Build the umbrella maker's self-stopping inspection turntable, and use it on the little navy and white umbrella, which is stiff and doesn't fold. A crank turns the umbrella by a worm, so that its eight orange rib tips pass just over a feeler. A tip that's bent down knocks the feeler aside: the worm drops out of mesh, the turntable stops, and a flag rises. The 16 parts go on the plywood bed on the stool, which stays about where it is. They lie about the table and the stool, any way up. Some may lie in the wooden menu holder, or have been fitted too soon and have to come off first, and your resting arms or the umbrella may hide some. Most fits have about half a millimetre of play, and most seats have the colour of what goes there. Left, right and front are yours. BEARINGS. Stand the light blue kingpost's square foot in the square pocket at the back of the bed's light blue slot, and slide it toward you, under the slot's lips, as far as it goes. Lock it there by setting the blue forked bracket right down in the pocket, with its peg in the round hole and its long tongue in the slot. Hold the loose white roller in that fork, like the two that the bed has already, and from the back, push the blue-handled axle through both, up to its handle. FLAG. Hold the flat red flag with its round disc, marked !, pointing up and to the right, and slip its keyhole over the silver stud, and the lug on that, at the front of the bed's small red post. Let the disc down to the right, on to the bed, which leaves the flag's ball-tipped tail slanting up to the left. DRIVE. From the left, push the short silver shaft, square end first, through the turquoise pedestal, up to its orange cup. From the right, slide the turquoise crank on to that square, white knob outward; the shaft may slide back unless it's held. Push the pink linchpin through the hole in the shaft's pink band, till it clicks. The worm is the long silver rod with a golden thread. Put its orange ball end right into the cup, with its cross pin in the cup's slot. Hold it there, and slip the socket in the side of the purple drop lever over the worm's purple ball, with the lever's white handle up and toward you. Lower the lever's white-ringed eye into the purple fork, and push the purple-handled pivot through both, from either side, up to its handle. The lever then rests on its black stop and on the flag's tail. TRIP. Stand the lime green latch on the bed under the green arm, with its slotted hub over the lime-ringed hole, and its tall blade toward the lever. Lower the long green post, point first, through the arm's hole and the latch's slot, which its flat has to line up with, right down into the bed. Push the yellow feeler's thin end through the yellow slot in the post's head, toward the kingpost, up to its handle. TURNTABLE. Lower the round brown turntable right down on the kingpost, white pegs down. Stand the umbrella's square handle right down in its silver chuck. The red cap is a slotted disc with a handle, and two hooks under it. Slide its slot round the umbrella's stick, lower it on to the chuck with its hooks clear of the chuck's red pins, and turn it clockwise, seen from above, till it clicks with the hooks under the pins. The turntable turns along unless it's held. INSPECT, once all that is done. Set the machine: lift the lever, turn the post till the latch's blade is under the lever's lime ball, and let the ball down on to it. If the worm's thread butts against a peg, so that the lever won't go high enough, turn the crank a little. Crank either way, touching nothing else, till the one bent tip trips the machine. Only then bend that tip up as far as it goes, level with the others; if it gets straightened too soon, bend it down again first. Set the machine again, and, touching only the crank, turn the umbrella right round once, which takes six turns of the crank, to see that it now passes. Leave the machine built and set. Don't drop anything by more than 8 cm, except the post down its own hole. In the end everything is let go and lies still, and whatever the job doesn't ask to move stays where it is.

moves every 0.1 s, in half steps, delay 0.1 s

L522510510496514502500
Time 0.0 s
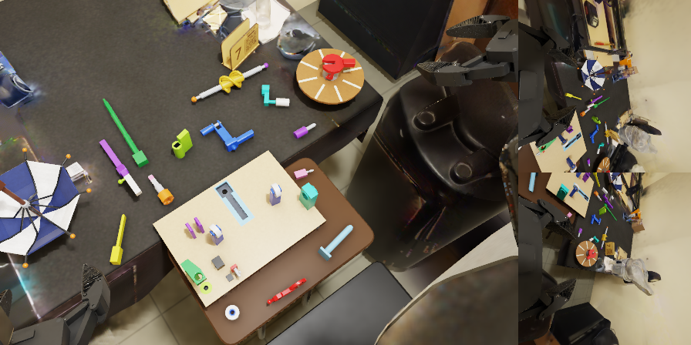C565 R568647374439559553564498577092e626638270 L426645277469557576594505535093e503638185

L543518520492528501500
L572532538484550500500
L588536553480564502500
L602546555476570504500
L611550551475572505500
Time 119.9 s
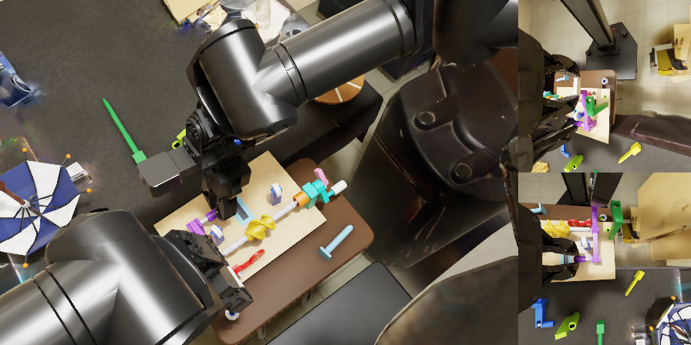C565 R477689312487598483442507581015e555589336 L488674279523596515441501580043e432568216

R474494479
R474492481
R474490481498496506490
R477490481498496506490
R477490481499496507490
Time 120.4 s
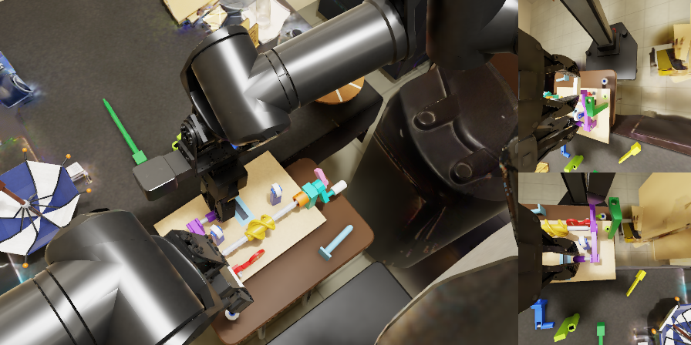C565 R477689312489598484443507582015e553589334 L488674279523596515441501580043e432568216

R477488481499496507490
R477488481498496506490
R477488481497496507490
R477488481497496507490
R477488481497496507490
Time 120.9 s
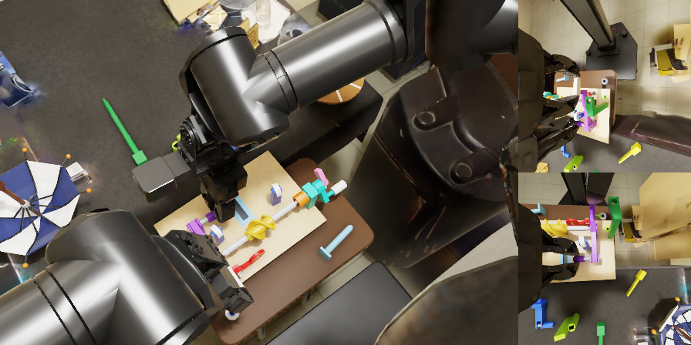C565 R477690312489598485443507582015e552589334 L488674279523596515441501580043e432568216

R477488481497496507490
R477488481497496507490
R477488481497496507490
R477488481497496507490
R489494491499498504490
R500500500500500500490
R500500497500500500514
R498500496500500500507
R498500499500500500505
R505502504
R506502502
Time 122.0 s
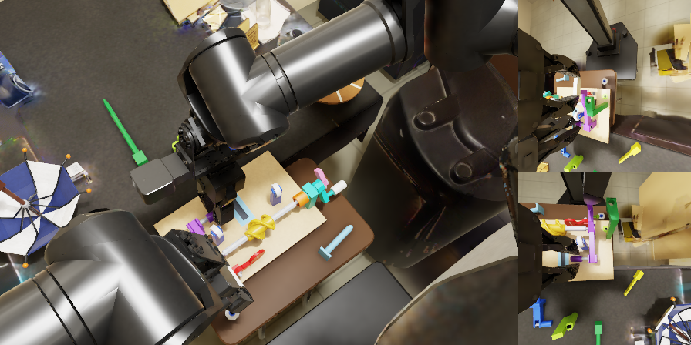C565 R476689311488598485443506582022e553590334 L488674279523596515440501580043e432568216

R506502502
R506500502491500508500
R504498501482500519500
R505498504480502525500
R503498500480502525500
R504500501481502523500
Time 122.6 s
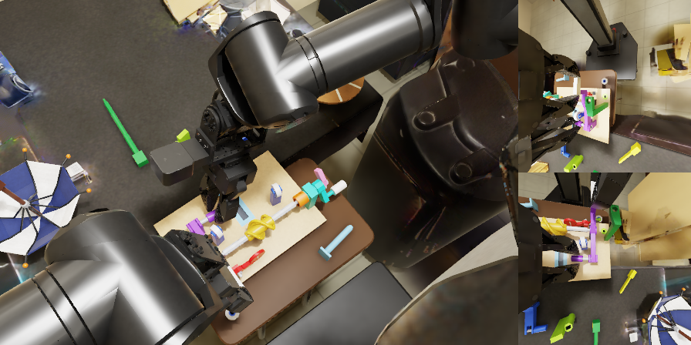C565 R476688311475593473442507581022e564592340 L488674279523596515440501580043e432568216

R504500501481500523500
R506500499481500520500
R507502501482502519500
R506502502490502512500
R506504502
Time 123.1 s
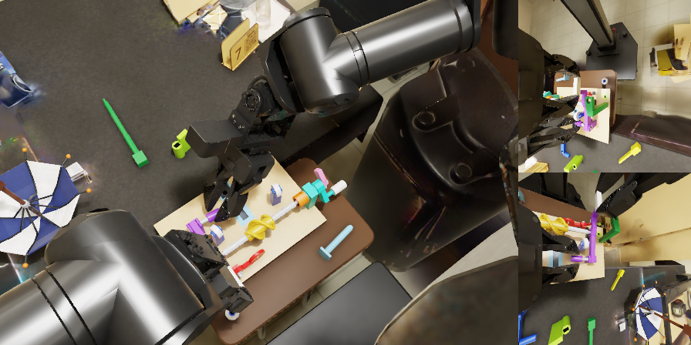C565 R476688311457581460440509580022e578598345 L488674279523596515440501580043e432568216

hold
hold
hold
hold
R500500500500500500478
R500500500500500500478
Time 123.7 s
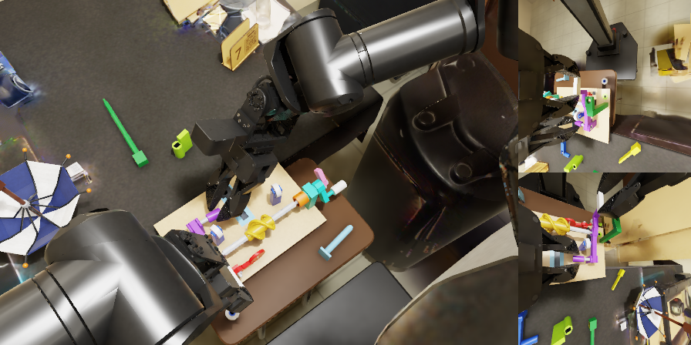C565 R476688311457580459441509580019e580599345 L488674279523596515440501580043e432568216

R500500500500500500485
R500500500500500500486
R500500500500500500486
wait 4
R498498496
R496498492
R495496491 L499502502
R493494487 L497502503
R493494487 L499500502
